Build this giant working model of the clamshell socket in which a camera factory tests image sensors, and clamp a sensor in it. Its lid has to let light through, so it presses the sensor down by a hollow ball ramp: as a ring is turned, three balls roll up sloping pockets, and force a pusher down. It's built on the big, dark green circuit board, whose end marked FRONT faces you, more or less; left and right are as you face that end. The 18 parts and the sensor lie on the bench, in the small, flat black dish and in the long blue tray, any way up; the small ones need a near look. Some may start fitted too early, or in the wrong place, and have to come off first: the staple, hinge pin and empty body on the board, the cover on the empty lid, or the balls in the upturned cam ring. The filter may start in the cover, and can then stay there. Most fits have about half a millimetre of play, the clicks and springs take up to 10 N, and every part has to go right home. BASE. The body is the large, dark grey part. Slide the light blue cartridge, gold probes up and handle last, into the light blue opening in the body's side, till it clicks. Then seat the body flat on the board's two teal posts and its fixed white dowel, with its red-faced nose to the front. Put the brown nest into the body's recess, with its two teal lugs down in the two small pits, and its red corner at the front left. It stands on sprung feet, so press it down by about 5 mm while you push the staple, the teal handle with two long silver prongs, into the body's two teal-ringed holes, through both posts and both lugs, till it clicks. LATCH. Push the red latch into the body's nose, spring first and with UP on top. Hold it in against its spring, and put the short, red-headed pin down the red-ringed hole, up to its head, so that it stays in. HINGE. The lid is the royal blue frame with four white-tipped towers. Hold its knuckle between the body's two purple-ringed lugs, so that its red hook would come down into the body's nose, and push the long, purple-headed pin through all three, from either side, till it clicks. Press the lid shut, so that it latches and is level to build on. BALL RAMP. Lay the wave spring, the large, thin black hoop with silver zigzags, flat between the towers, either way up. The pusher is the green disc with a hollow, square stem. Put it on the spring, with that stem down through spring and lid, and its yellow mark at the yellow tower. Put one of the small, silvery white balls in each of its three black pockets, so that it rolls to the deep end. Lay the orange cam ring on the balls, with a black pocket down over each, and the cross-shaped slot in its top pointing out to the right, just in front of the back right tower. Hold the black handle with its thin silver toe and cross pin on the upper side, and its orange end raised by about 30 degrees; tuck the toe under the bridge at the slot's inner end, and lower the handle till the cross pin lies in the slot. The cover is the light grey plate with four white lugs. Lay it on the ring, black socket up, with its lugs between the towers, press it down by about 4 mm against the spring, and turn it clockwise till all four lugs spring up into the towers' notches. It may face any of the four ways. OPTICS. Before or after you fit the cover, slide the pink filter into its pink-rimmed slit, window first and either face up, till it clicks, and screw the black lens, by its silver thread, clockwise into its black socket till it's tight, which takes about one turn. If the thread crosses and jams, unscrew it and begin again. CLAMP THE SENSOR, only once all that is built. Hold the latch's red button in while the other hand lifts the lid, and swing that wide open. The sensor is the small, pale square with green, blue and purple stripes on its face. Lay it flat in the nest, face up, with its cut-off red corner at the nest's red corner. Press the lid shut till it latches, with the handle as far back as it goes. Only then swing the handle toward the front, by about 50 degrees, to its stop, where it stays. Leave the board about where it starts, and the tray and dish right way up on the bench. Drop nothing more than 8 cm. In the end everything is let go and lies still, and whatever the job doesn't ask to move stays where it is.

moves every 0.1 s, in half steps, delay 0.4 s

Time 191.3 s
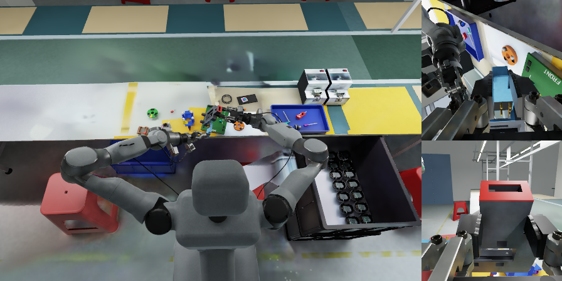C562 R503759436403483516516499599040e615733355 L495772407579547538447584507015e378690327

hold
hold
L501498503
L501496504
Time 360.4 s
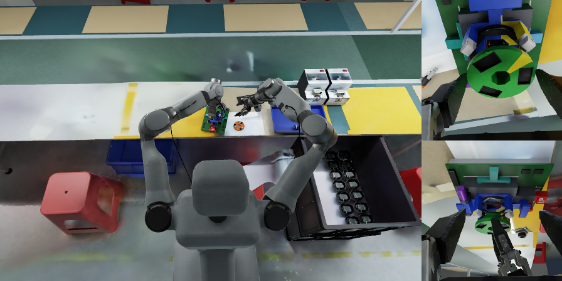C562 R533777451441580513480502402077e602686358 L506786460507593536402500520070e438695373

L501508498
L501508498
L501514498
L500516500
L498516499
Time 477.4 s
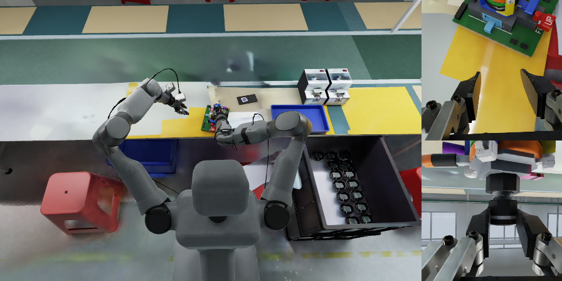C562 R506777460487537592401503485028e580690370 L463777449548586517532500405041e404682353

R493502502
hold
hold
R500500500499500502514
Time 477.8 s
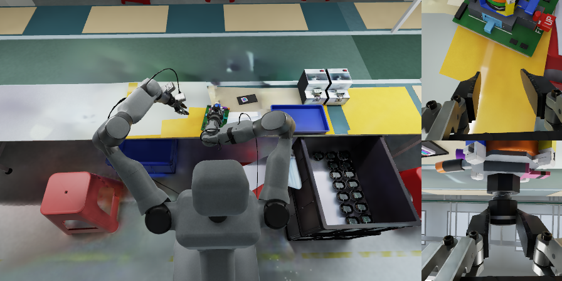C562 R506777459510537592401503510028e569696375 L463777449548586517532500405041e404682353

R500500500499500502514
R500500500500500500511
R502498501
hold
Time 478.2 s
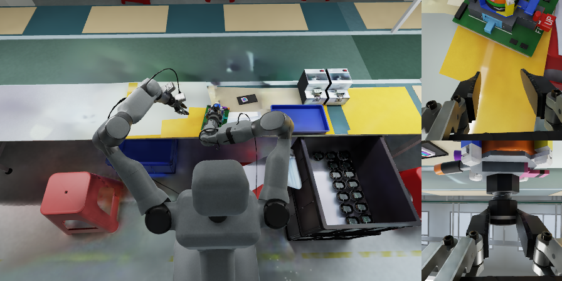C562 R506777460511537592401502511029e569698375 L463777449548586517532500405041e404682353

hold
hold
R500500500494486500500
R500500500487470500500
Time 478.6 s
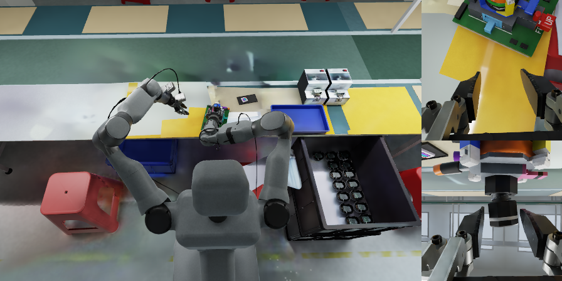C562 R505777459511537592401502511040e571698375 L463777449548586517532500405041e404682353

R508496500485468502500
R503498499485466500500e585490468
R501498498486466498500e575490469
R503498499486468498500
R502494501486468498500
R508498502487468496500
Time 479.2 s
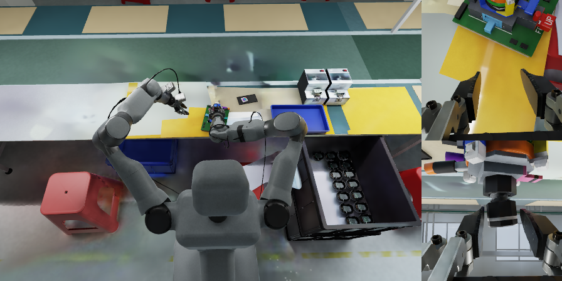C562 R505778460488547588401502486040e585695370 L463777449548586517532500405041e404682353

R506496506487468494500
R508498507487468494500
R508496507488468492500
R508496507488468490500
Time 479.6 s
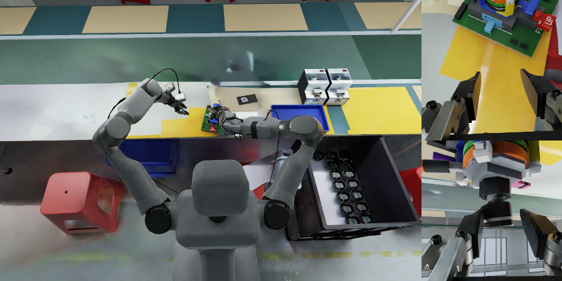C562 R504778459470555578407501464040e595693365 L463777449548586517532500405041e404682353

R508494509490468491500
R508496509490468491500
R508498509491468489500
R507498511491468489500
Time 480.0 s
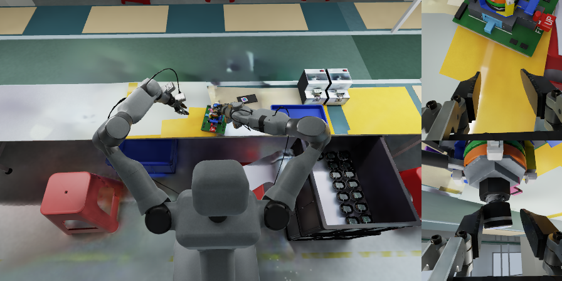C562 R504778458455565562420501441041e600690361 L463777449548586517532500405041e404682353

R506498508491468489500
R506498508493468487500
R506500508493468487500
R505500510494468486500e438492523
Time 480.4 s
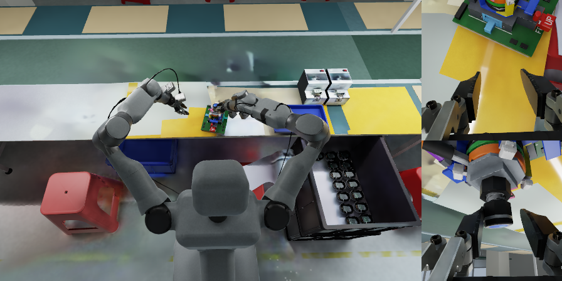C562 R504778458446572543438501422041e597687362 L463777449548586517532500405041e404682353

R503500509496468486500e436496524
R506500508497468484500
R506502508497468484500
R503500509498468485500
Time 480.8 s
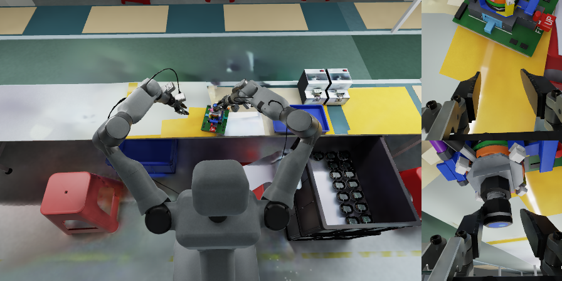C562 R504778458444579524460500408041e588686365 L463777449548586517532500405041e404682353

R503500509500484492500
R505500510
R505502504
R504502501
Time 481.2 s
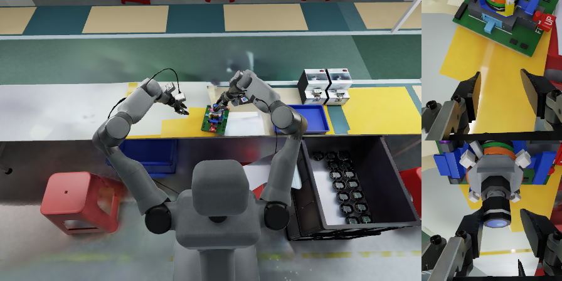C562 R503778457449586507485500401041e576686370 L463777449548586517532500405041e404682353

R504502501
hold
hold
hold
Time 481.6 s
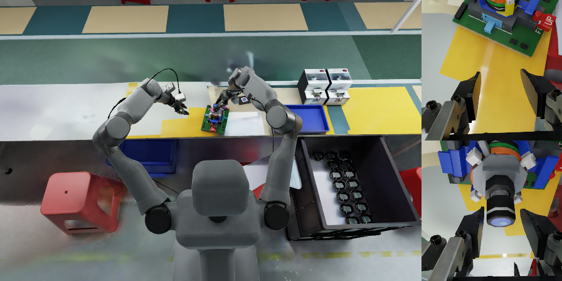C562 R504778458451587506489501401041e572688371 L463777449548586517532500405041e404682353

hold
R500500500500500500473
R500500500500500500473
R500500500500500500482
R500500500500500500487
R500500500500500500487
R500500500500500500487
hold
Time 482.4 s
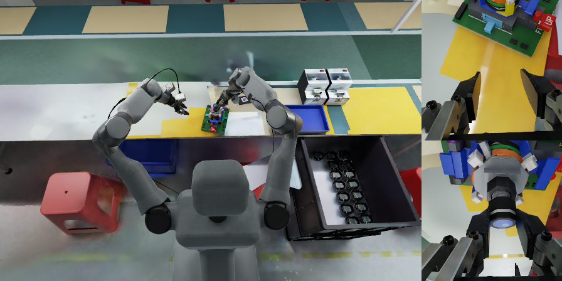C562 R504778459451587506489501401028e573688371 L463777449548586517532500405041e404682353

hold
R502502501502500515490
R506504502504502528490
R509506499502520520490
R501504496501534504490
R495502490500536500490
R495502488498536499490
R497502489498536499490
